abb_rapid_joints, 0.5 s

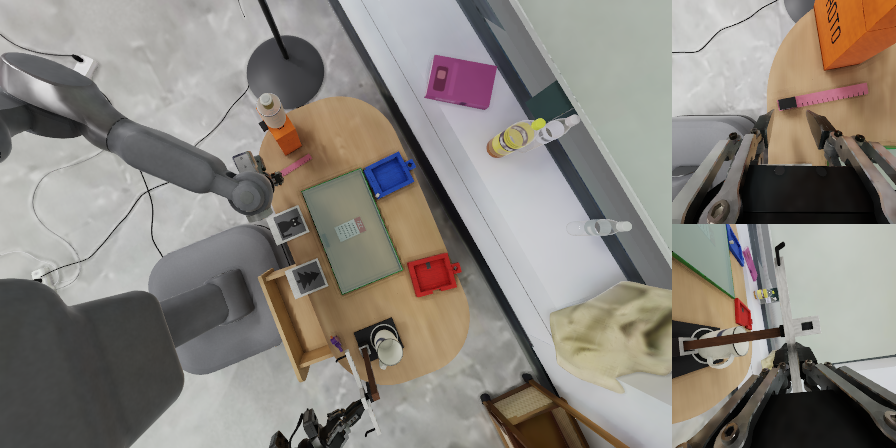R joints -85 26 -19 82 -34 -4 71, 323 -351 227, 94 35 0, 1 -3 100, 14. L joints 50 -46 24 -100 -110 -46 -88, 284 322 63, 2 37 -93, 100 -2 1, 46. Camera 411 54 841, 2 6 -100, 93 -37 0
T_ROB_R: MoveAbsJ [-84.5,25.5,-19.0,82.4,-34.2,-4.1,70.8], vmax, fine, tool0;
T_ROB_R: g_MoveTo 13.6;
T_ROB_L: MoveAbsJ [49.8,-45.6,23.9,-100.2,-110.0,-46.1,-87.6], vmax, fine, tool0;
T_ROB_L: g_MoveTo 45.8;

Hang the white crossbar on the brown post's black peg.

T_ROB_R: MoveAbsJ [-83.7,24.2,-18.5,84.2,-32.8,-3.3,67.2], vmax, fine, tool0;
T_ROB_R: g_MoveTo 0.0;
T_ROB_L: g_MoveTo 46.1;
